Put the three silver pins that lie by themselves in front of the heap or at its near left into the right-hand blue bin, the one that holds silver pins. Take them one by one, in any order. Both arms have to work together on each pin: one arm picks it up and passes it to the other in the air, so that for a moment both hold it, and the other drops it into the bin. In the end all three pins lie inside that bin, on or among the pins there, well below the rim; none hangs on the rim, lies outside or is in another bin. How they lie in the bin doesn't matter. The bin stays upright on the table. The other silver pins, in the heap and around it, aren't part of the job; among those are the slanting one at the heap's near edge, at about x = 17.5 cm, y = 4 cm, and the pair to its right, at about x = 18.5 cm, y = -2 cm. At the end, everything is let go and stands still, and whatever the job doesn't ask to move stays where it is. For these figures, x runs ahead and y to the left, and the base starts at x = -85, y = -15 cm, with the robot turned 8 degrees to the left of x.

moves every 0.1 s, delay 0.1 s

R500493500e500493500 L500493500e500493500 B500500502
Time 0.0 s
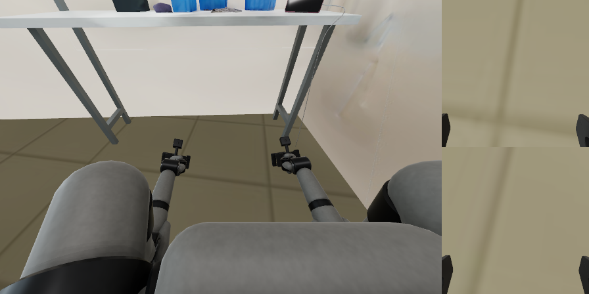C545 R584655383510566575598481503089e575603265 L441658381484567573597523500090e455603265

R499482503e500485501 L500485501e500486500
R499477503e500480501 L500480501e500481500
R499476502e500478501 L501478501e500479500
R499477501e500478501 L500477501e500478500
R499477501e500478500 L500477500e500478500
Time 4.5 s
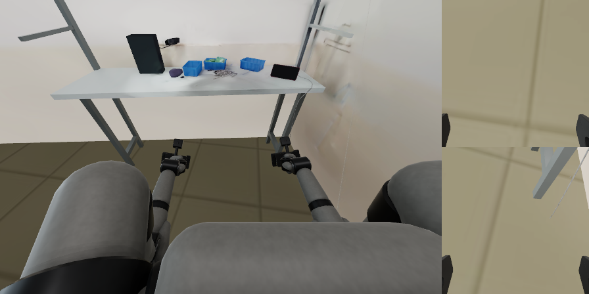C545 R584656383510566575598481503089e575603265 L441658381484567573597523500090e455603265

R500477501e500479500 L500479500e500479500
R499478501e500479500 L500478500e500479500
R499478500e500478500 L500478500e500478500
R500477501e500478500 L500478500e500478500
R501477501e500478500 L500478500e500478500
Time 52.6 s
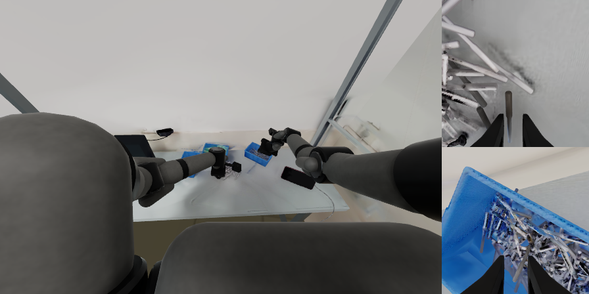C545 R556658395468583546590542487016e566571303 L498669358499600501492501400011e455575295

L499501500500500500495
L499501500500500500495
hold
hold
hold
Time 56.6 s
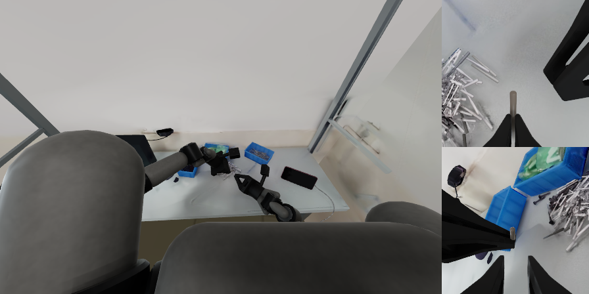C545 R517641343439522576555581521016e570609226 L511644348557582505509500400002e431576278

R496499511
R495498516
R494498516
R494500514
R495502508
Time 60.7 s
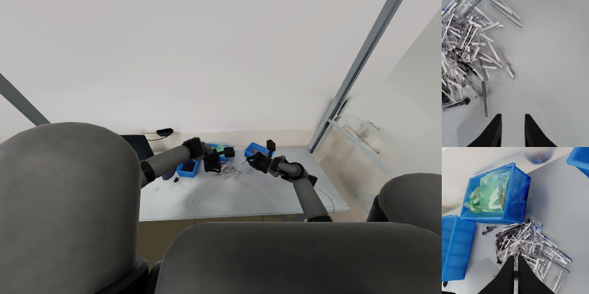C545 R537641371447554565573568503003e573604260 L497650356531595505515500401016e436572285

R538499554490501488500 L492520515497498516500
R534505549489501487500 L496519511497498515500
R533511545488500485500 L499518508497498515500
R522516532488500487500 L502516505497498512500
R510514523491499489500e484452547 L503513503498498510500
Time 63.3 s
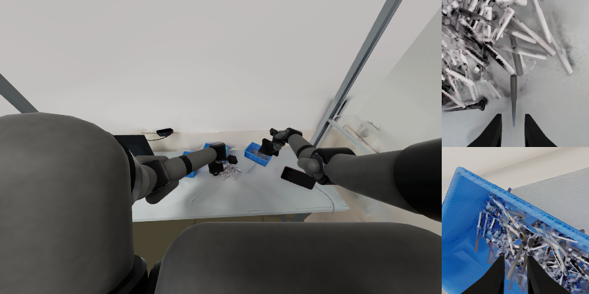C545 R556658395468582546590543487016e567571303 L493668362498600500521501402016e458575296

L501504501
R501501500 L501505501
R500501500 L500505500
L500503501
R499501499 L501503501
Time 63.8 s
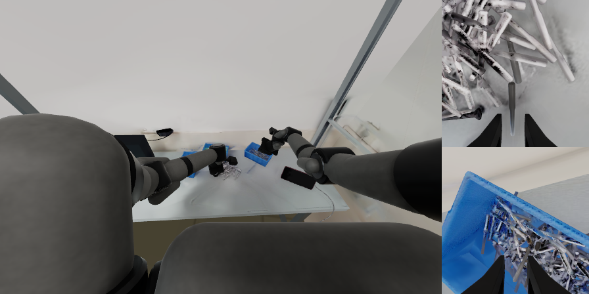C545 R556657395468582547590542487016e566571303 L493669362498600500521501402016e458575296

L501502501
R501502499 L501502501
R503502500
R503501500
hold
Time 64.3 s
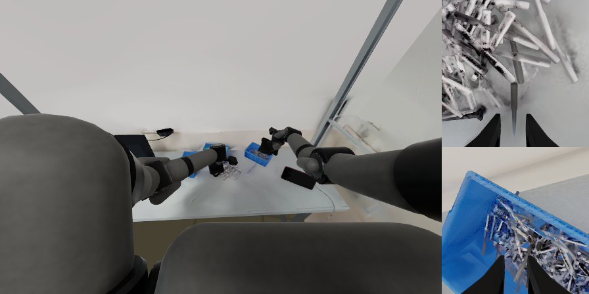C545 R557657395469583546590541486016e566571303 L494669362499600500521501402018e459576296

R498500500
hold
hold
R503501500
hold
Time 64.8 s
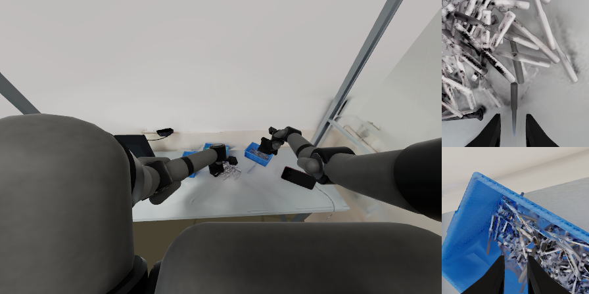C545 R556657396468582547589543487016e566571303 L494669362499600500521501402018e459576296

hold
R498502499
R498501500
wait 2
L500502500500501499495
L500502500500501499495
L500502500500500500495
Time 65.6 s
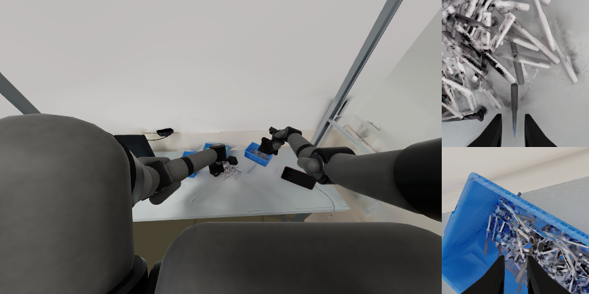C545 R556657396468582547590543487016e566571303 L494669362499600500521501402015e459576296

L499501500500500500495
L499502499500500500495
L499502499500500500495
L499501499500500500495
L500501498
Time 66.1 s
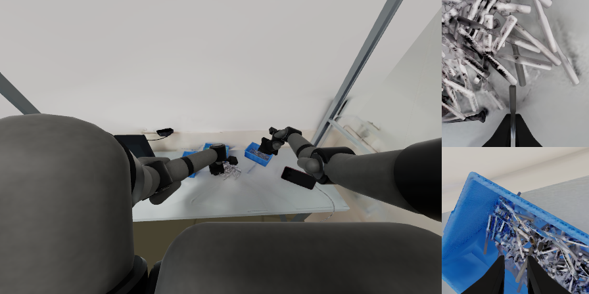C545 R556657395468582547589543487016e567571302 L494669362499600501521501402002e459576296

L501501498
L499502499
L499502499
L500502499499500500509
L499502499
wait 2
R500496500 L500498499
R500490500 L501494499
R501478497505500504500 L500487500500500498500
R504474490508501508500 L501480501501501496500
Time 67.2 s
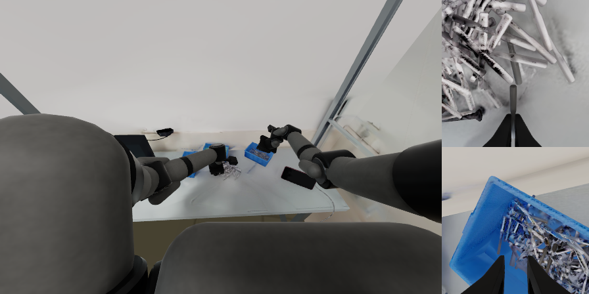C545 R554651397466581549589544488016e569575298 L494669361500600500520500402003e457575295

R497480466511500512500 L502475500503502492500
R487487448513500515500 L501474499503502488500
R477496434512500515500e500561416 L503476496503502486500
R474504431509500512500e488548419 L503477496504502486500
R468506434508500511500 L509479491503503485500
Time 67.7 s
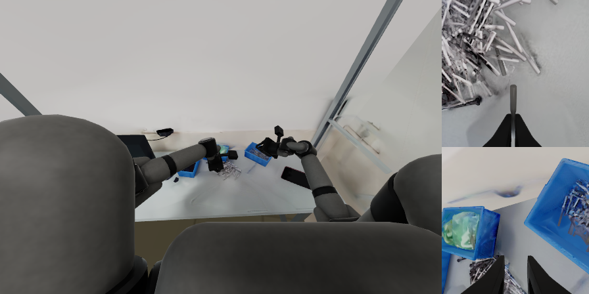C545 R546638379451557566576564502016e577601268 L498657359520598502516499401003e445573291

R464503438509500512500 L511479490503502485500
R464505442509499511500 L512481489503502486500
R466508445508499510500 L514484488503502486500
R469508453507499509500e489502448 L513487489503502488500
R470507461507499508500e489499457 L512489489503502490500
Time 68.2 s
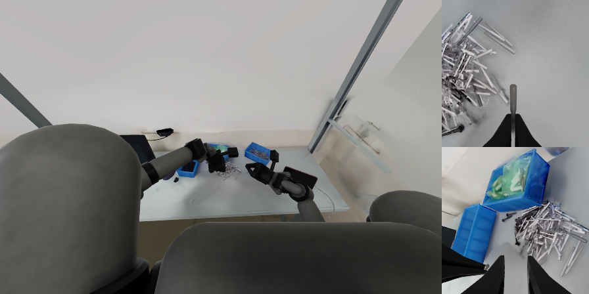C545 R528639349442534574562577513016e570610234 L506647352547588504510499401003e434575282

R474505475507499508500 L510490492502501492500
R476504484507499508500 L509491494502501494500
R485502495505500504500 L505494498502500496500
R490503500 L504495500502500497500
R495500502 L501496502
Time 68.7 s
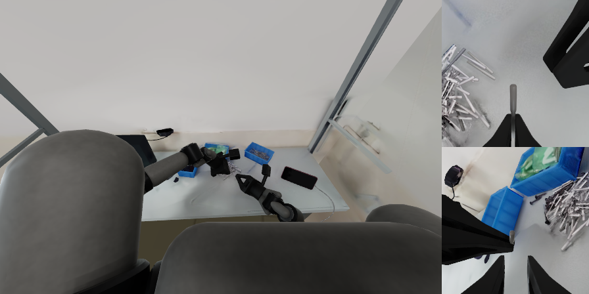C545 R518642342439523576556580520016e566609224 L510645348556583504508499400003e432576278

R497499501 L501495503
R498497501 L500495504
R498497501 L500496505
R498498501 L500496504
R499498501 L500496504
L500497503
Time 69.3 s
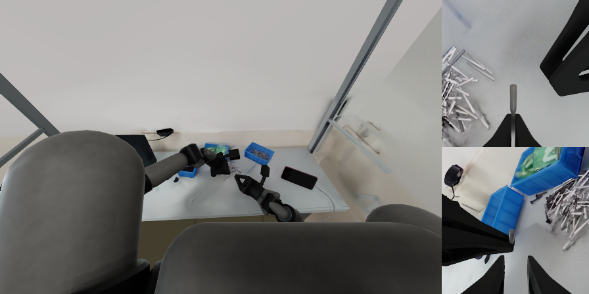C545 R517642343439523576556581521016e565610224 L510645348556582504508500400003e432576278

L499499502
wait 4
R499500503
R498499505
R496499511
R494500515
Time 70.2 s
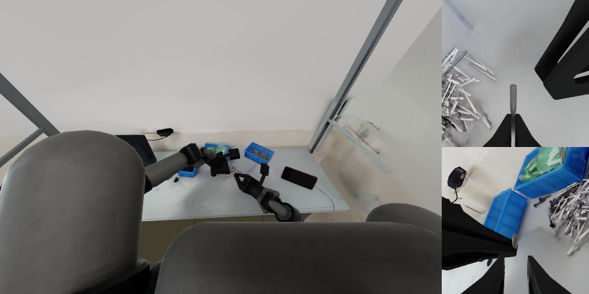C545 R517641344439521576555581521016e565610225 L510644348556582505508500400003e431576278

R494500515
R495501513
R497505507
R499505504
R500506501
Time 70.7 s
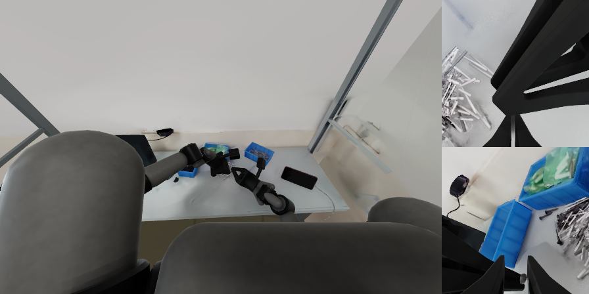C545 R514639351439520576554581522016e563611231 L510644348556582505508500400003e431576278

R500506499
R500505499
R500505499
R500505498
R500504499
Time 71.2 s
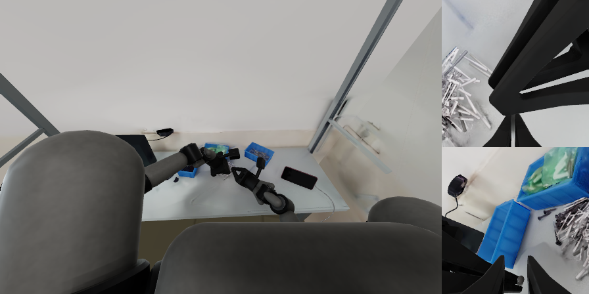C545 R514639351439521576555581522016e563611232 L510644348556582505508500400003e431576278

R500503499
R500503499
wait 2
R500501500500500500495
R500501500500500500495
R500501500500500500495
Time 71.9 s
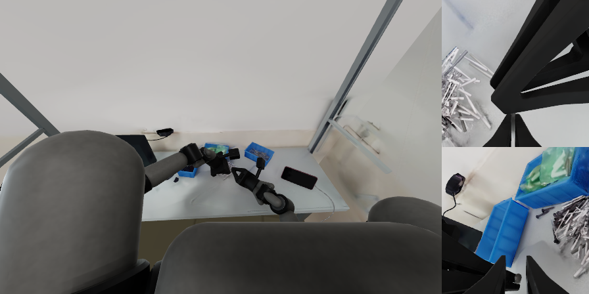C545 R514640351439522576555581521012e563611232 L510644348556582505508500400003e431576278

R500501500500500500495
R500501500500500500495
R500500500500500500495
hold
hold
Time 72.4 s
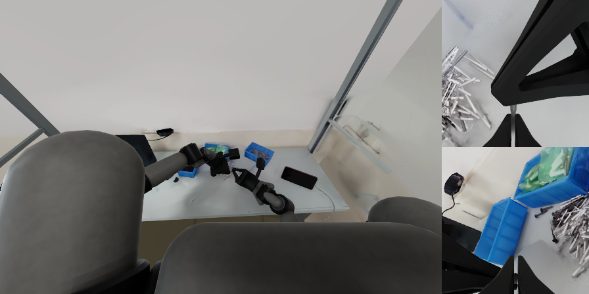C545 R514640351439522576556580521002e563611232 L510644348556582505508500400003e431576278

hold
R500501500500499500509
hold
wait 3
L500501500500500500514
L500501500500500500514
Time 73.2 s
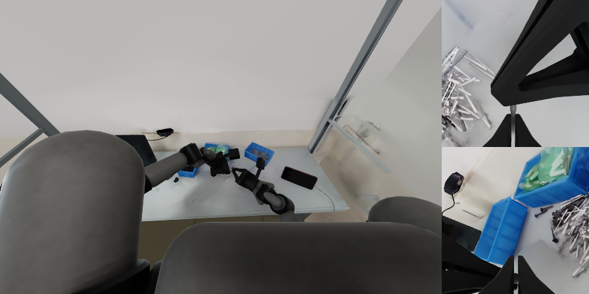C545 R514640351439522576556580521003e563611232 L510644348556582505508500400005e431576278

R503499501498500499500 L499501500500500500509
R506499502497500497500 L498501500
R518497513494501493500 L495500500
R529496522492501491500 L491500499
R538492537492501489500 L487500497
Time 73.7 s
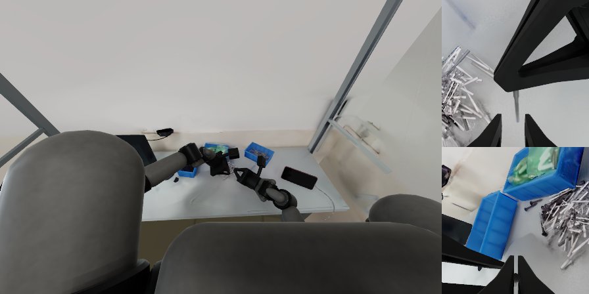C545 R518641352440532573560578515003e565611237 L509644348557582505508501400016e431576278

R540493545491501489500 L485500496
R542495551491501489500 L484500496
R540496551491501490500 L484500496
R539500552490501489500e499479564 L484501494
R539502553489501488500e499470567 L484501494
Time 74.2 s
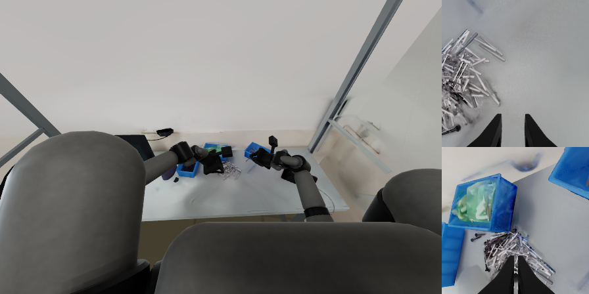C545 R540641374449557565575566501003e570605262 L502642349556582507509502400016e427573276

R532507549488500487500 L485501494
R528510545488499486500 L485501495
R519515533489499487500 L488501495
R509516523491500489500 L489501495
R499516515497499495500e486465531 L492502494
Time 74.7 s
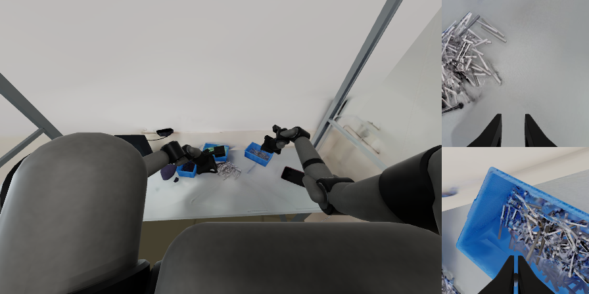C545 R557650393467581548589544486003e571585292 L495641349556582507509502400016e423570273

R496518508 L493502495
R496515504 L496502495
R497510501 L498502496
R496499506 L499502496
R495495507 L499503496
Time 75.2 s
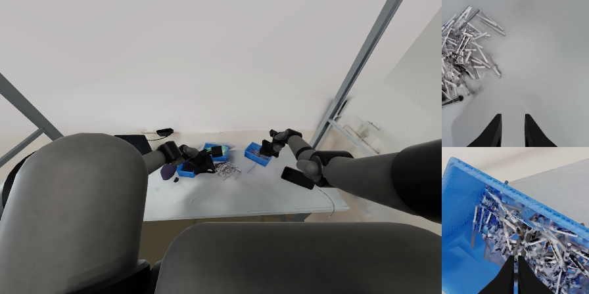C545 R557659394469583545590541486003e566573302 L493640348556582507509502400016e422569272

R496498504 L499503496
R497501501 L499503496
R498501501 L500502497
hold
hold
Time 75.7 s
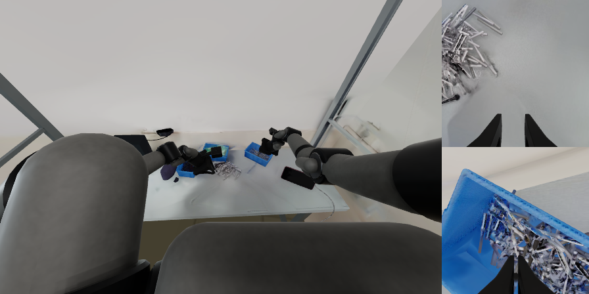C545 R557658395469583546590542487003e566571303 L493641347556582506509501400016e422569272

hold
hold
hold
R499501500500500500519
R499501500500500500519
R499500500500500500511
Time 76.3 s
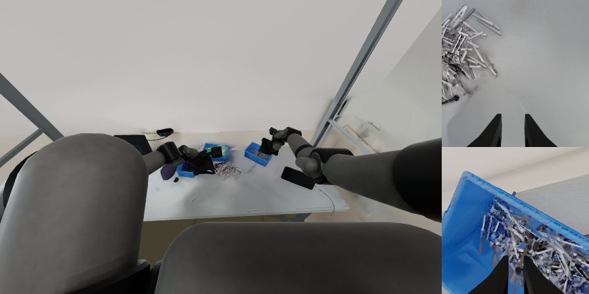C545 R557658395469583547590542487015e566572303 L493641347557582505508501400016e422569272

hold
R502497499
R504496498
R505488495
R505480493
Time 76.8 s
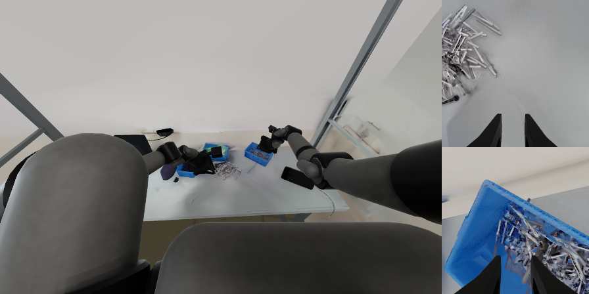C545 R555653396468582548590543487021e568576300 L493641347557582505508501400016e422569272

R505477490
R507479487
R505485486
R505489487
R504494490e490513493
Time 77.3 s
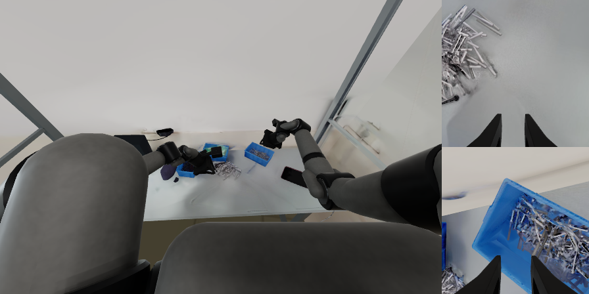C545 R557641393468582548590542488021e570584293 L493641347557582505508501400016e422569272

R502498493e487510496
R494501496
R490501497
R495500498
R496500498
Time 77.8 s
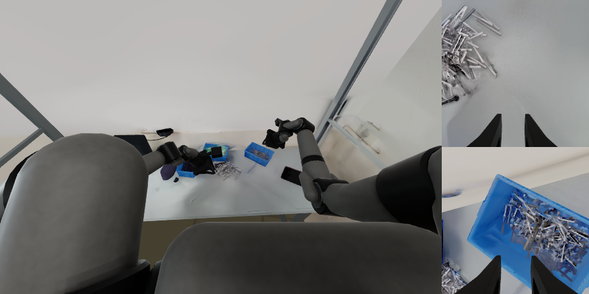C545 R559640391470583548590541486021e568587291 L493641347557582505508501400016e422569272

R496501498
R496501498
R497501499
R498501499
R498501500
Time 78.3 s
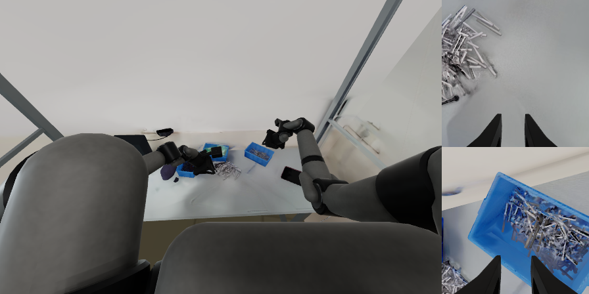C545 R559640391469583547590541486021e568587291 L493641347557582505508501400016e422569272

hold
hold
hold
hold
hold
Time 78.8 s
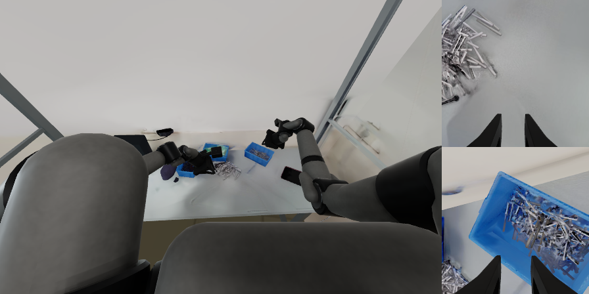C545 R558640391469583547590541487021e568587291 L493641347557582505508501400016e422569272

hold
hold
hold
hold
hold
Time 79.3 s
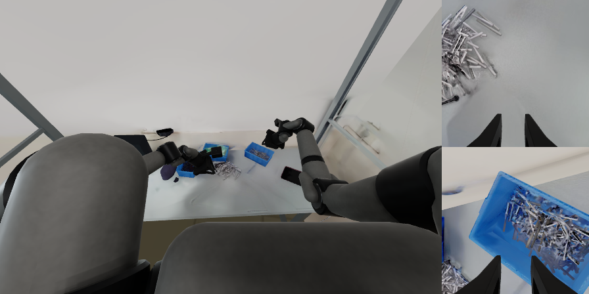C545 R558640391469583547590541487021e568587291 L493641347557582505508501400016e422569272

hold
hold
hold
hold
hold
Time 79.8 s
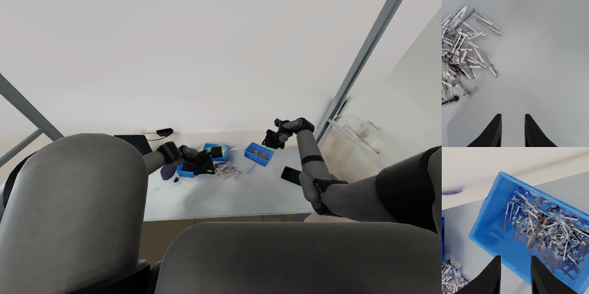C545 R558640391469583547590541487021e568587291 L493641347557582505508501400016e422569272

done
